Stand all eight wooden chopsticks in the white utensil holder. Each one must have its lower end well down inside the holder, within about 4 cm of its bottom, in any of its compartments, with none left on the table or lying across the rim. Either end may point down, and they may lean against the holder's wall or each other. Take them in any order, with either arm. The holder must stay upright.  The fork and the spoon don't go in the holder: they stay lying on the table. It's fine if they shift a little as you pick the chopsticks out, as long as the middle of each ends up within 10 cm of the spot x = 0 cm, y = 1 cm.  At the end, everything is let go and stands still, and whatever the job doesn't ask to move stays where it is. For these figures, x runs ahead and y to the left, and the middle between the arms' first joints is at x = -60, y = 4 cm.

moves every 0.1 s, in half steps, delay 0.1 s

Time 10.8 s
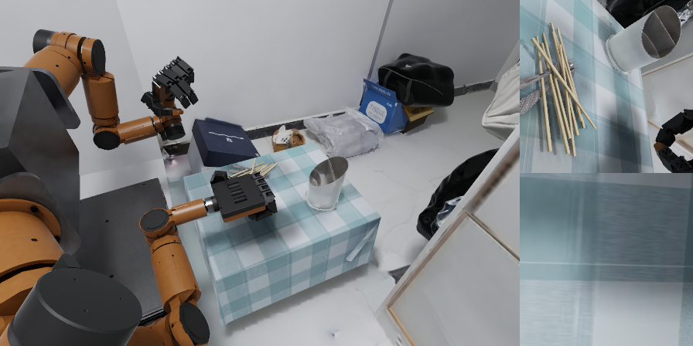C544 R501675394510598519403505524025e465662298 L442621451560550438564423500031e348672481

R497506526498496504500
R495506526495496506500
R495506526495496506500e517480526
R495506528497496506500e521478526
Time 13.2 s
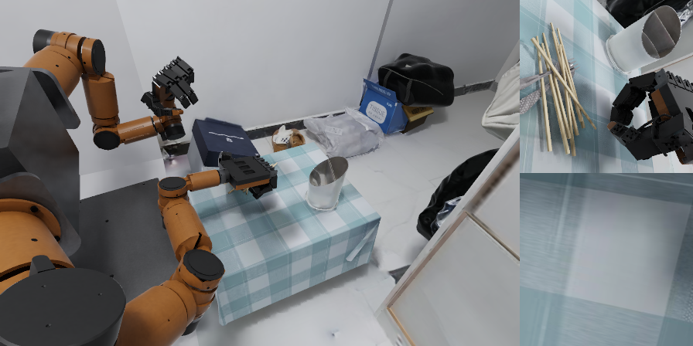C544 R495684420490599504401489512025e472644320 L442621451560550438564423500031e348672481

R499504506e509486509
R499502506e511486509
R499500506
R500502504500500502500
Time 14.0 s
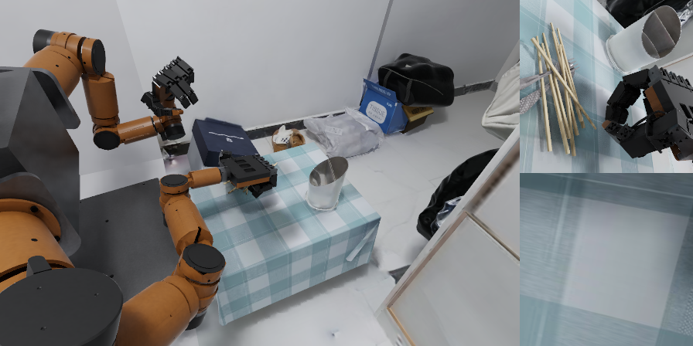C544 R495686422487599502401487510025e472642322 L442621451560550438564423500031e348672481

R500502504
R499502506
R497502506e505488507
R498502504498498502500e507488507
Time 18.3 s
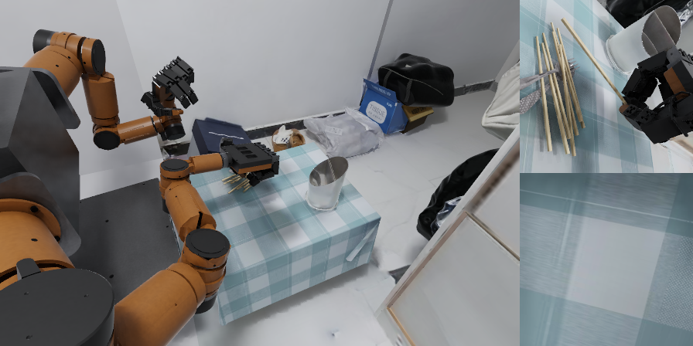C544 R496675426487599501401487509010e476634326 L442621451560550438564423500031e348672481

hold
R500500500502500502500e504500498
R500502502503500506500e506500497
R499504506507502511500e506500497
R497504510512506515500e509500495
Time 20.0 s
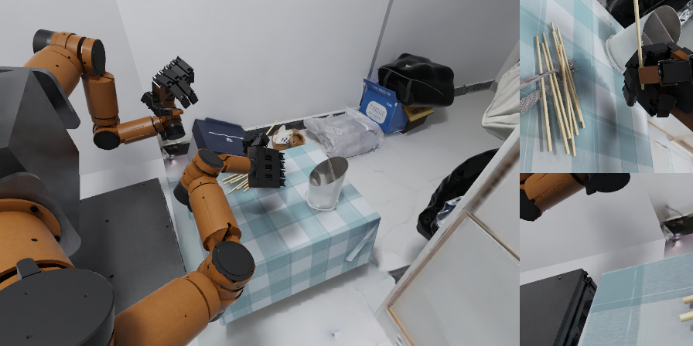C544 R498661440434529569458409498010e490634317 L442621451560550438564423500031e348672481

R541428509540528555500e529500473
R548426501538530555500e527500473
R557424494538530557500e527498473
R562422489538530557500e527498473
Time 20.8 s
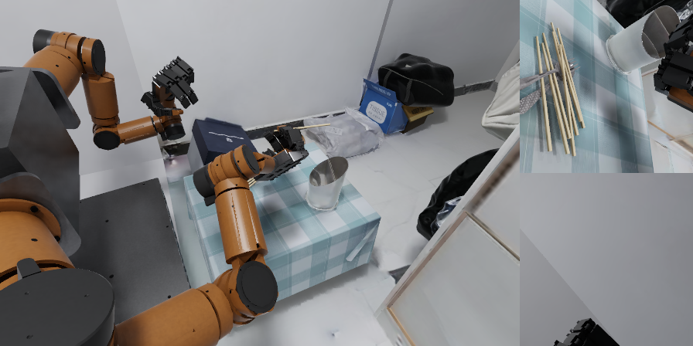C544 R524628435490441580527421445010e500634305 L442621451560550438564423500031e348672481

R569442459532526554500e521496472
R567444455530526556500e519498472
R566450453528524553500e517496474
R560454452529522549500e517498472
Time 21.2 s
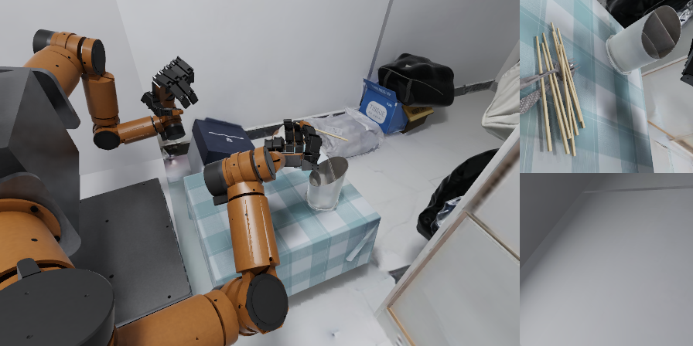C544 R539617426534429562541452422010e505633299 L442621451560550438564423500031e348672481

R553462454527520547500e515498472
R547468455525518547500e515498473
R541470456523516543500e513498475
R535474460522514539500e511498477
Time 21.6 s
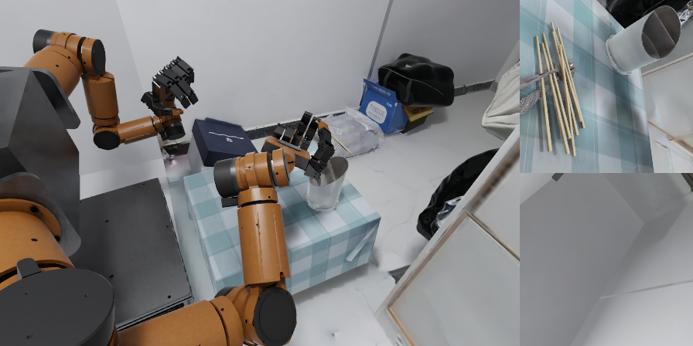C544 R549610416566437541540483410009e508632294 L442621451560550438564423500031e348672481

R528478463518512536500e510498479
R522482466517508532500e508498481
R517482472515506528500e508500483
R515488475511506523500e506498487
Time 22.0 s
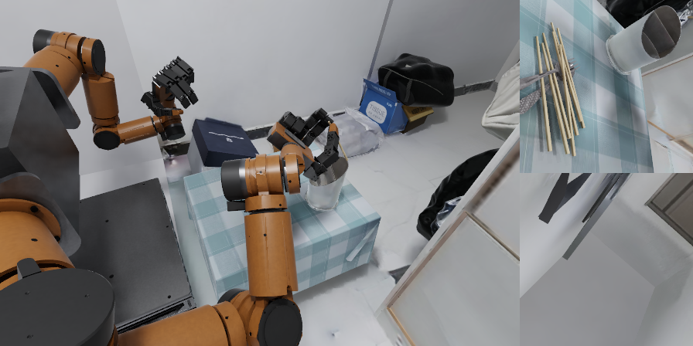C544 R554606409583452529535505407009e509632290 L442621451560550438564423500031e348672481

R510488481510504517500e505498489
R506492487507504513500e503498492
R503496492503502506500e502498496
R500496498e500500498
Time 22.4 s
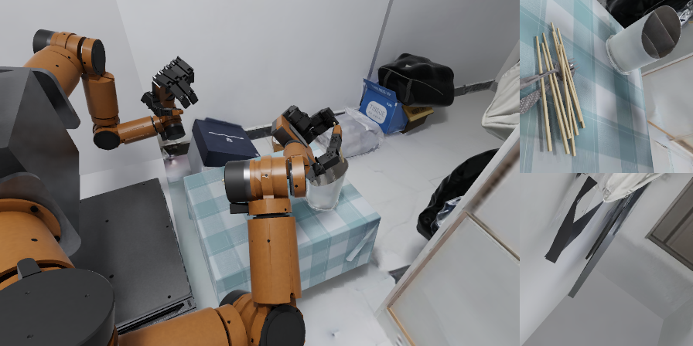C544 R556605407588459524532513406010e510632289 L442621451560550438564423500031e348672481

hold
hold
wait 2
R507520507501502506500e496506502
R526576523504504519500e483526506
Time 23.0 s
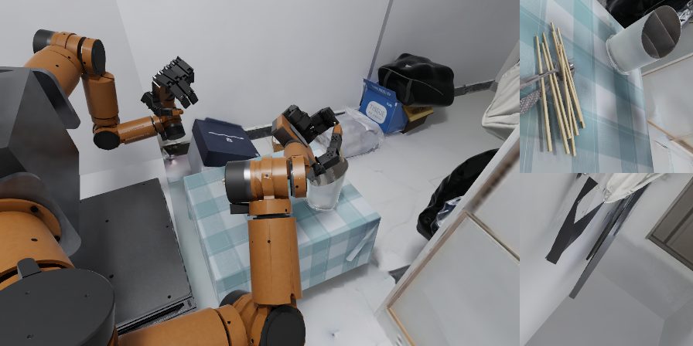C544 R556606407589460523531514406010e509634289 L442621451560550438564423500031e348672481

R542638535509506529500e467546508
R547674529510512533500e457556507
R543674513507516531500e459550508
R524622501502512520500e471532505
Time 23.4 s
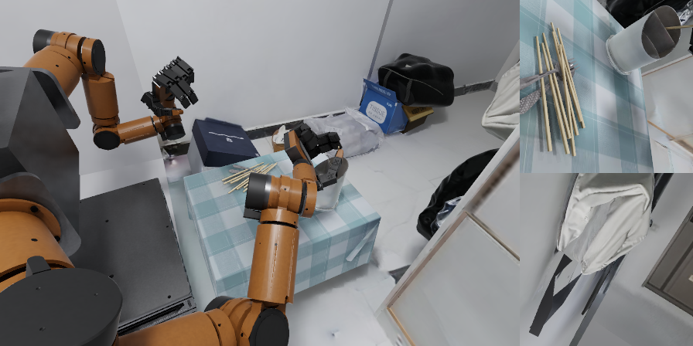C544 R566639413597479514519527405010e503641290 L442621451560550438564423500031e348672481

R506548499499504508500e488512501
R502508500
hold
hold
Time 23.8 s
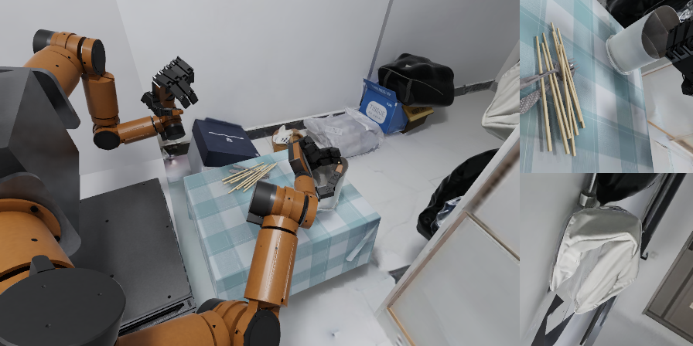C544 R567645412598483512516527405010e501644291 L442621451560550438564423500031e348672481

hold
R500500500500500500516
R500500500500500500516
hold
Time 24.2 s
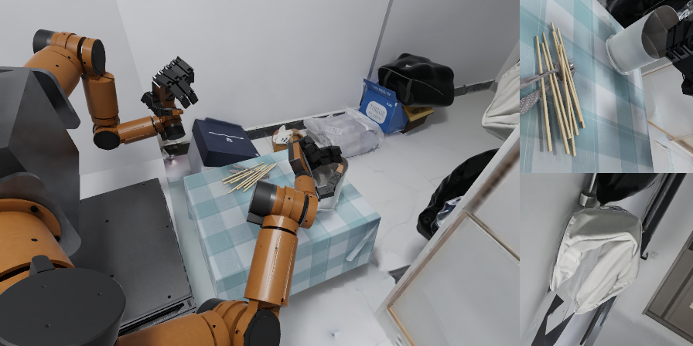C544 R567645412598483512516527405026e501644291 L442621451560550438564423500031e348672481

hold
hold
hold
R498490496
R497478494
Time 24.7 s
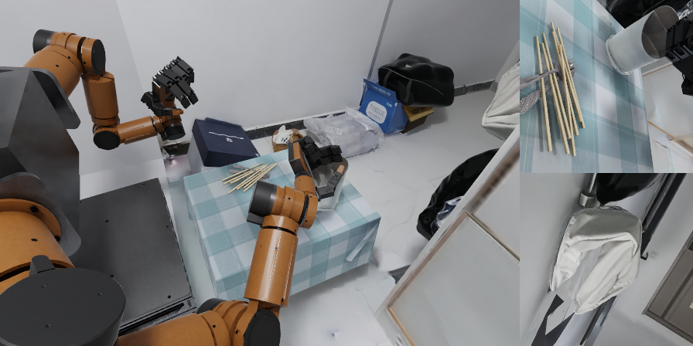C544 R567644412598483512516527405026e501644290 L442621451560550438564423500031e348672481

R497472492
R497476492
R497476494
R497474494
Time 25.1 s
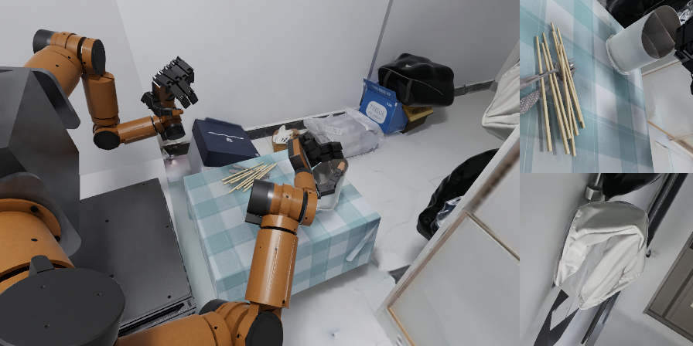C544 R566639410598483512516527405026e502643289 L442621451560550438564423500031e348672481

R499472494
R499472494
R497476494
R498488498
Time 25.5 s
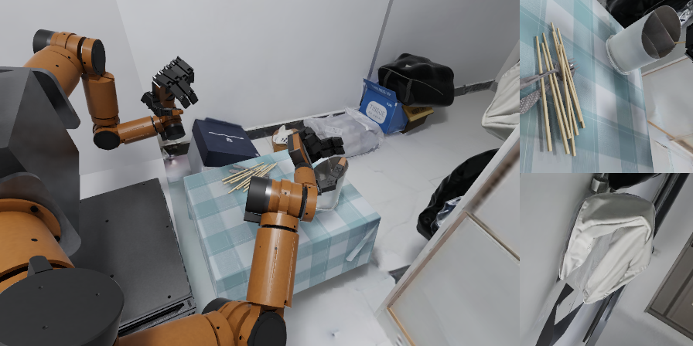C544 R565633409598483512516527405026e503642289 L442621451560550438564423500031e348672481

hold
hold
hold
L515514492504500504500e504500504
L551550473519498510500e521502526
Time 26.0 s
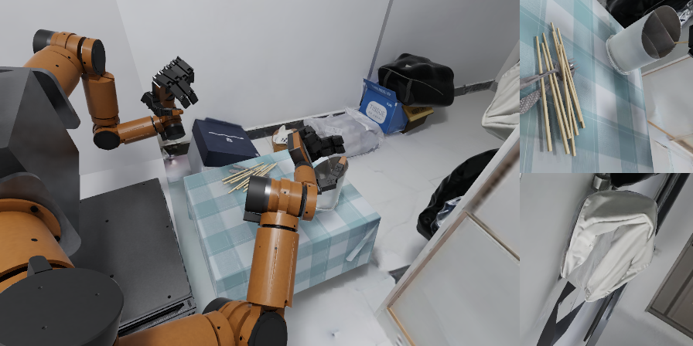C544 R565633409598483512516527405026e504642289 L444622451560552438565424500031e351672483

L589598456540496517500e542500557
L614642454558496521500e562494579
L621672475572492520500e574484591
L619686511581488515500e574474593
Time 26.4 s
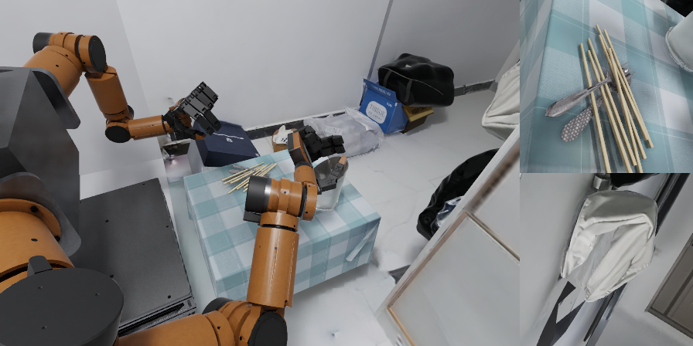C544 R565633409598483512516527405026e504642289 L467652443553580470576440475031e360671496

L605670550580488507500e569468586
L581630569566488503500e555468568
L548576554542492503500e532478542
L518526522516498500500e514490516
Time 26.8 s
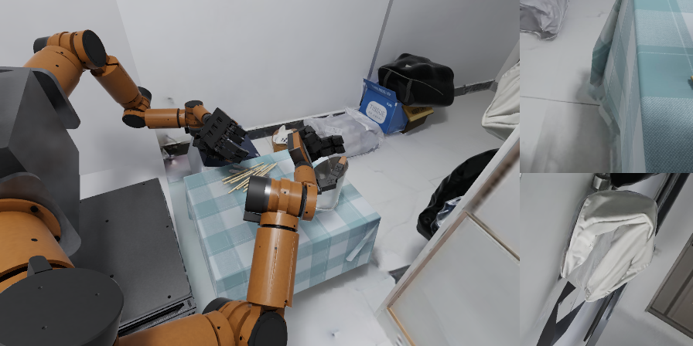C544 R565633409598483512516527405026e504642289 L485681454550586514581460457031e371666510

L504502504
hold
hold
hold
L500508500500500500540
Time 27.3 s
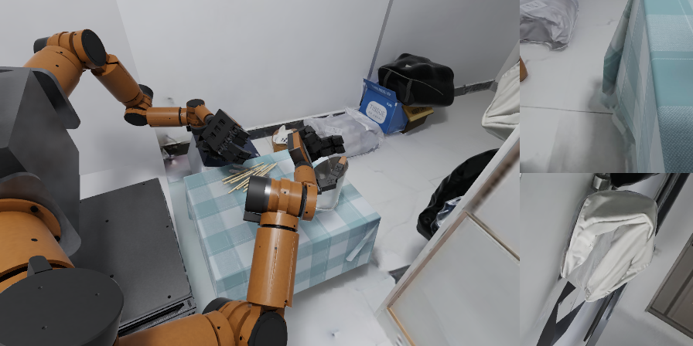C544 R565633409598483512516527405026e504642289 L485681455550585515581460457031e372665511

L500514500500500500540
L500516500500500500527
L500518500500500500513
L500516500
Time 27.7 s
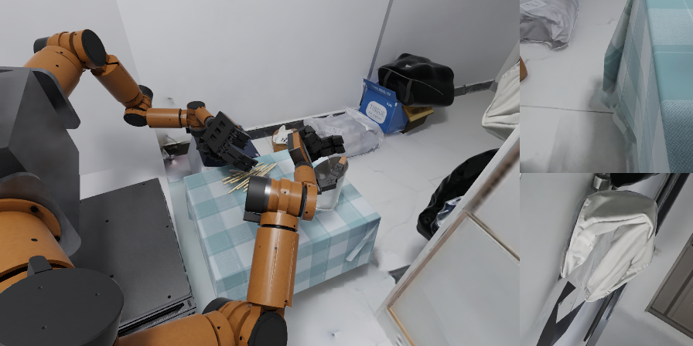C544 R565633409598483512516527405026e504642289 L485684455550585516581460457085e372665510

L500512500
L500512500
L498512500
L498510498
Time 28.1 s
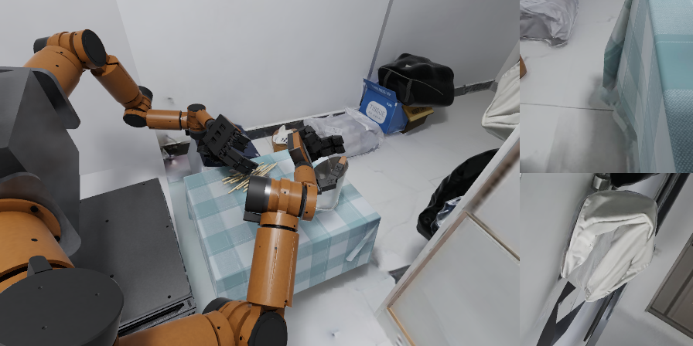C544 R565633409598483512516527405026e504642289 L485687455550585516581460457085e371666509

L500510498
L500508500
L500508500
L500508500
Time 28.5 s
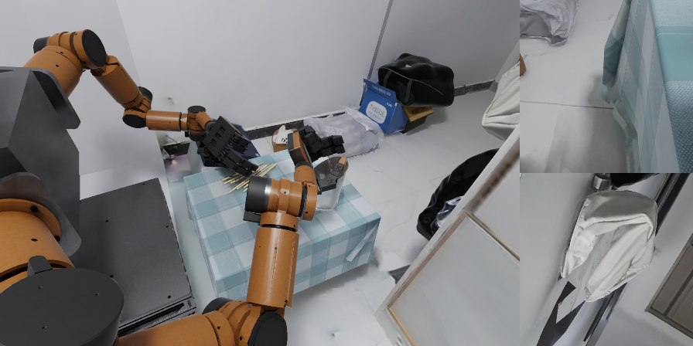C544 R565633409598483512516527405026e504642289 L485689455550585516581460457085e371666509

L500506500
hold
L500502498
L502500496500498500500
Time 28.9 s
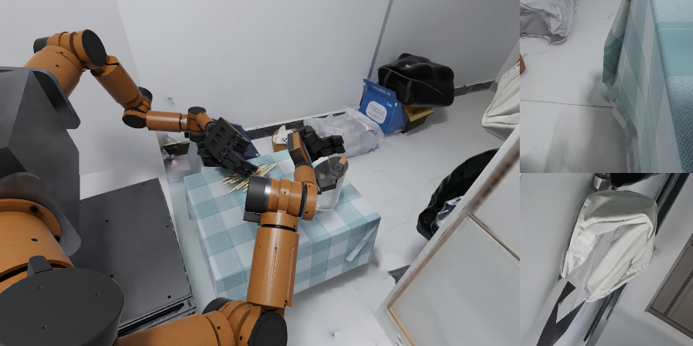C544 R565633409598483512516527405026e504642289 L485690455550585515581460457085e371666508

L503500494
L500500496
L500500498500498500500
L500500496
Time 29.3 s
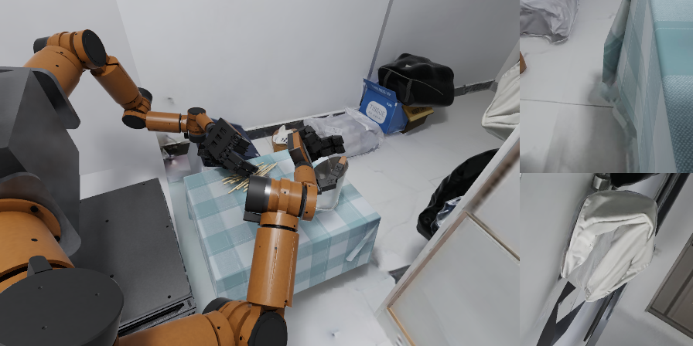C544 R565633409598483512516527405026e504642289 L486690454550585516582460458085e371666507

L501500494500498500500
L503500494
L501500494498498500500
L500500496
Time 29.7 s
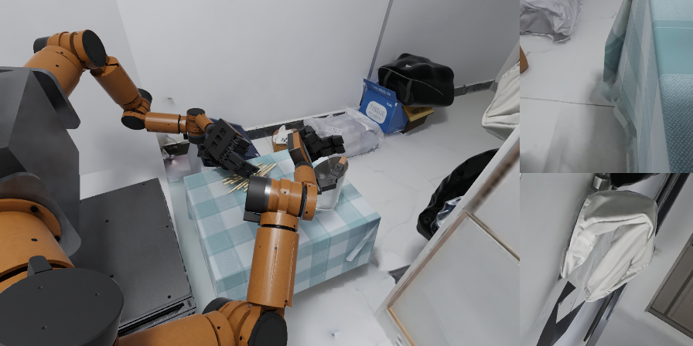C544 R565633409598483512516527405026e504642289 L486690453550585517582460459085e370667506

L500500496500498500500
L502500496
L503500494500498500500
L502500496
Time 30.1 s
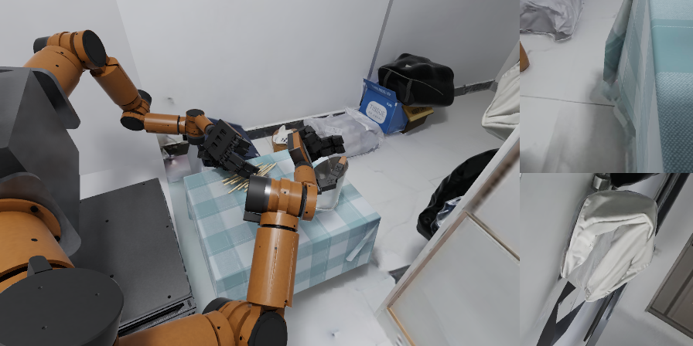C544 R565633409598483512516527405026e504642289 L486690452550585518583460460085e370667505

hold
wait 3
L498502500
L498504500
L500502498
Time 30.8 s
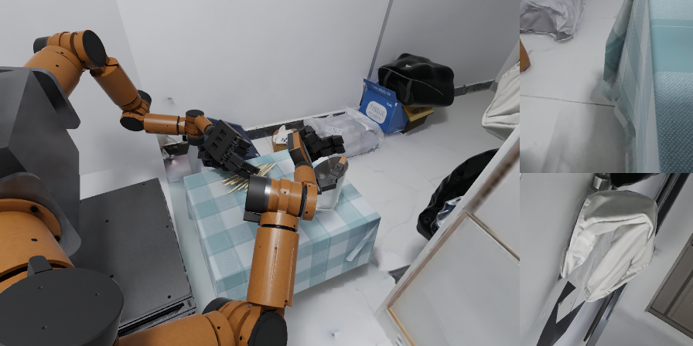C544 R565633409598483512516527405026e504642289 L486690452550585517583460461084e370667505

L502502496
L502500496500498500500
L502500496
L501500494500498500500
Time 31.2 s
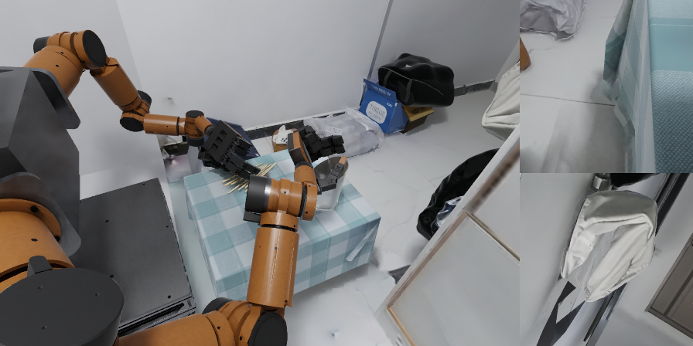C544 R565633409598483512516527405026e504642289 L487690451549585518583460461084e370667504

L503500494
L502500496500496500500
L502500496
L501502494
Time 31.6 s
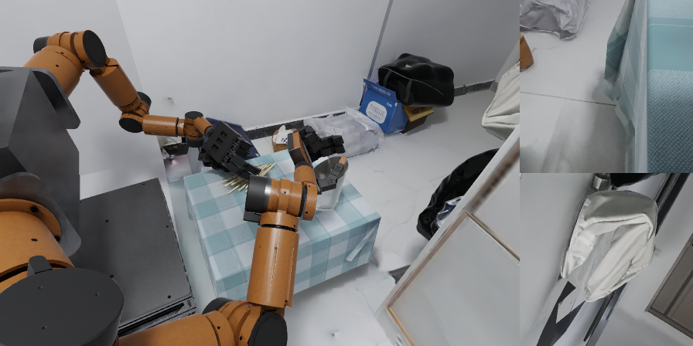C544 R565633409598483512516527405026e504642289 L487690450549585519584460463084e369668502

L500500496500498500500
L500500496
L500500496500498500500
L502500498
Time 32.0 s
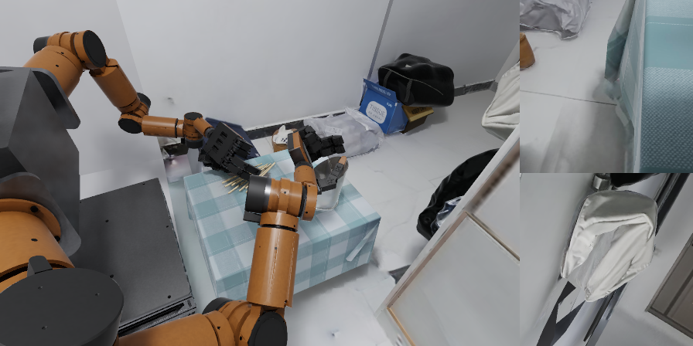C544 R565633409598483512516527405026e504642289 L487690449549585520584460464084e369668501

L500502498
hold
hold
hold
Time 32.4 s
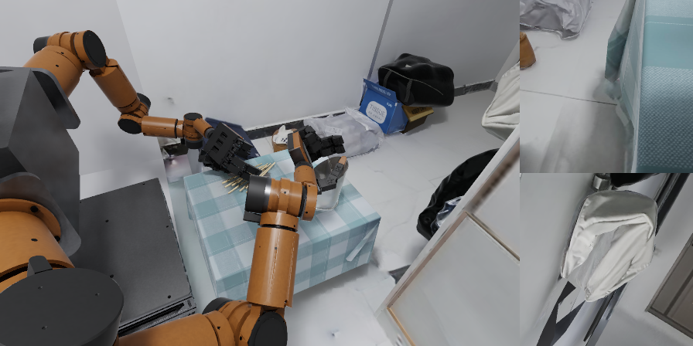C544 R565633409598483512516527405026e504642289 L488690449549585520584460465084e368668501

L498500496500498500500
L499500494500496500500
L497500490500494500500
L497500488500494500500
L497502488500494502500
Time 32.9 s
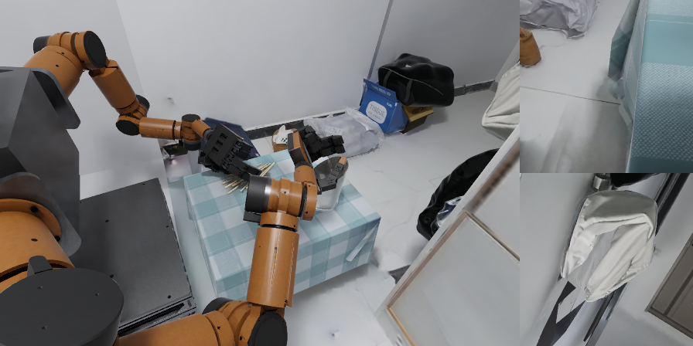C544 R565633409598483512516527405026e504642289 L487690447548585522586460468084e367669499

L497500490
L497500490500496500500
L499500492
L499502492500496500500
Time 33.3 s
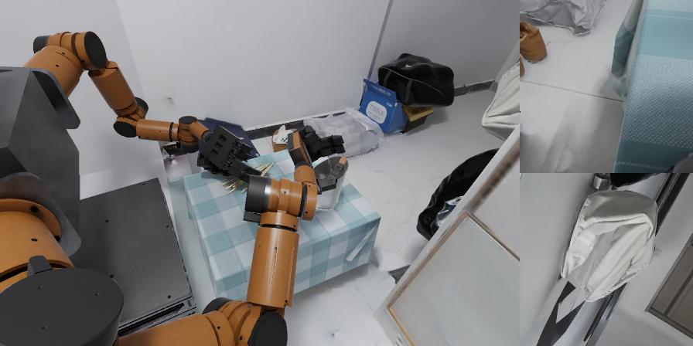C544 R565633409598483512516527405026e504642289 L487690445547585524587460471084e365669496

L501500492
L499500492500498500500
L499500494500496500500
L499500494
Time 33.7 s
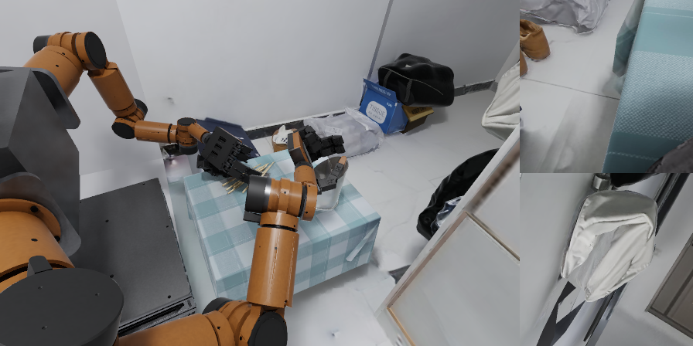C544 R565633409598483512516527405026e504642289 L487690444546585525588460473084e364669495

L498500496
L500500498
L500502496500498500500
L499500494
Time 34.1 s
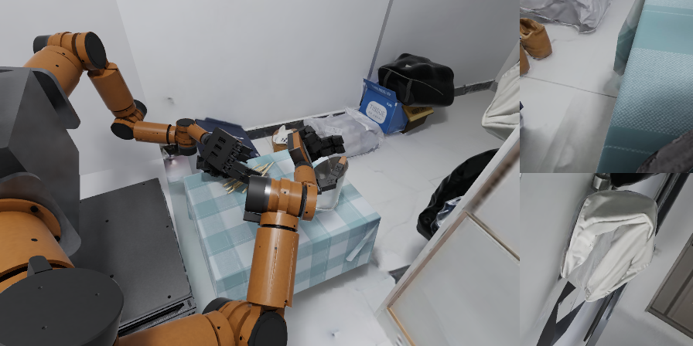C544 R565633409598483512516527405026e504642289 L487690443546585525588460474084e364670493

L499500494500498500500
L500500496500496500500
L500500496
L499502494
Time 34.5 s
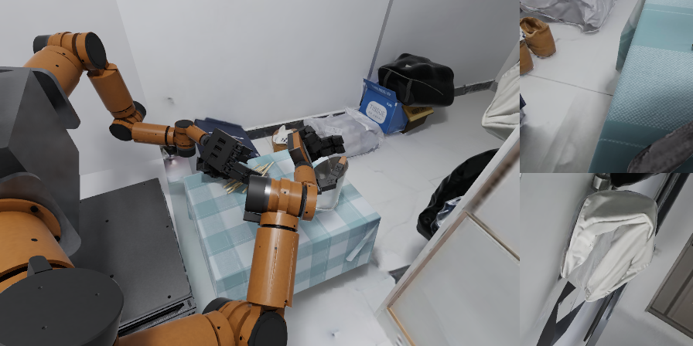C544 R565633409598483512516527405026e504642289 L487690442545585526589460476084e363670492

hold
L500500498498498500500
L500500496e497500508
Le499500512
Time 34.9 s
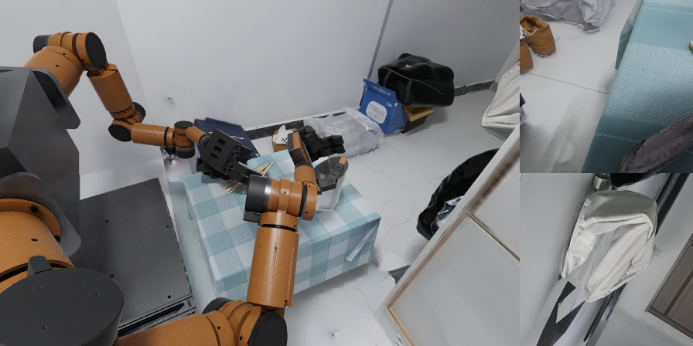C544 R565633409598483512516527405026e504642289 L487690441545585526589460477084e363670491

hold
hold
hold
L500490504
L499478508
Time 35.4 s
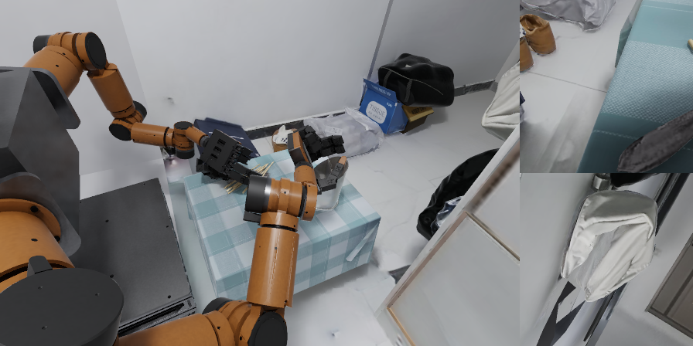C544 R565633409598483512516527405026e504642289 L487689441545586526589460477084e363670493

L501482508
L502492516500504500500
L503498525500510500500
L507498529500512498500
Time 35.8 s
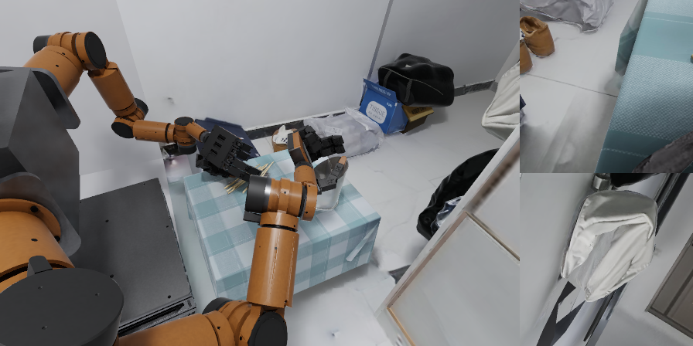C544 R565633409598483512516527405026e504642289 L487687444546586524588460474085e365669497

L507496529498512498500
L507496529498512500500
L507498529498512500500
L507496531498512500500
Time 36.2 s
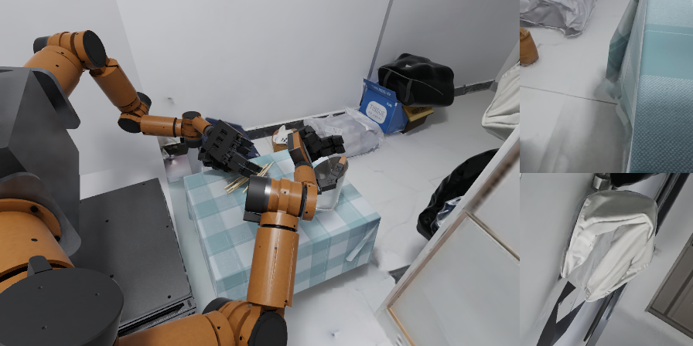C544 R565633409598483512516527405026e504642289 L488687450549586518585459466085e370667504

L507496529498512500500
L507496529498512498500
L505498529498512500500
L506510521500506500500
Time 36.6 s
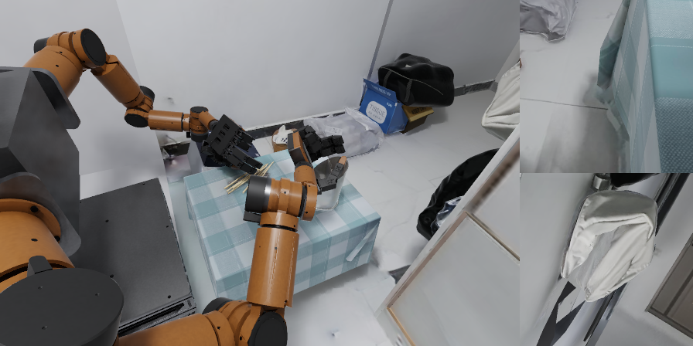C544 R565633409598483512516527405026e504642289 L489686456550586511581458458085e374665508

L507520513
L502516504
L500510502
L500512502
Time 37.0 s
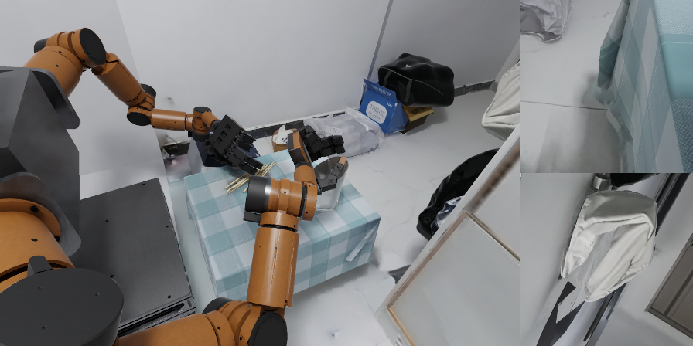C544 R565633409598483512516527405026e504642289 L490689458551585512580458458084e376664509

L498508498
L497502494500498500500
L495502487500494500500
L492502483500492500500
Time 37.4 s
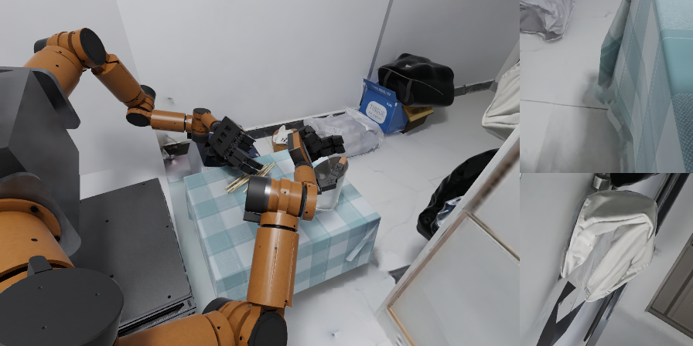C544 R565633409598483512516527405026e504642289 L490690457551585513581458460084e374665508

L492502485500494500500
L494502485500494502500
L496502485500494502500
L496502485500496500500
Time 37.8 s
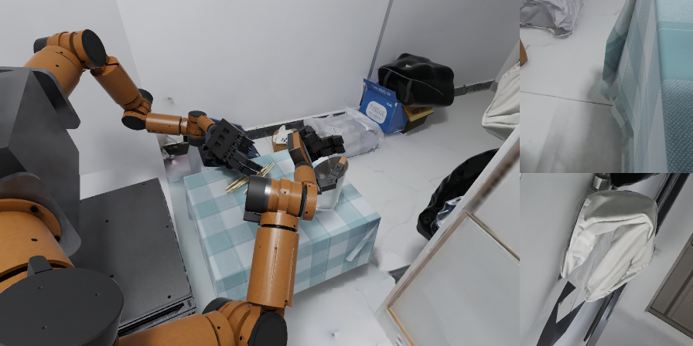C544 R565633409598483512516527405026e504642289 L489690453549586516583458464084e371667505

L495502489500496500500
L495502489
L497502490500496500500
L497500490
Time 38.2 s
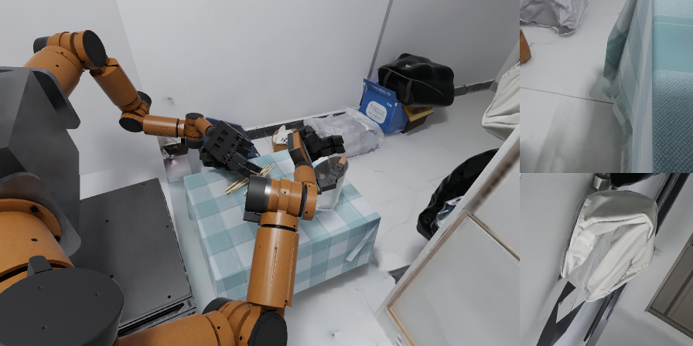C544 R565633409598483512516527405026e504642289 L488690451549585517584458467084e369668503

L497502490500496500500
L499502492
L497502494500498502500
L497502494
